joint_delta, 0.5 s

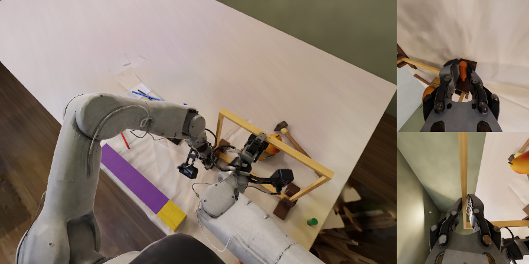R joints 42 -95 -33 -99 127 -33 -76, 534 81 312, 100 7 -5, -5 0 -100, 10. L joints -38 -60 68 -86 103 -1 40, 457 209 31, 2 -38 -92, -8 92 -38, 15. Camera 177 17 868, 38 33 -86, 66 -75 0

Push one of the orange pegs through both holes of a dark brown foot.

R524484480500535480519490 L522486492547494507522485
